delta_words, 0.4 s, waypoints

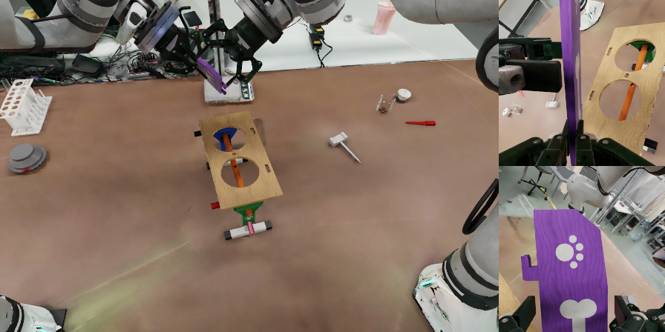R -94 455 635, -72 45 -53, -69 -56 47, 88. L -117 496 697, 70 68 -21, -65 50 -57, 9. Camera 857, 0 79 62, 100 0 0

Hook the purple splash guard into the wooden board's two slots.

R right 32 up 24 away 8 tipnear 1 tipright 2 L close 9
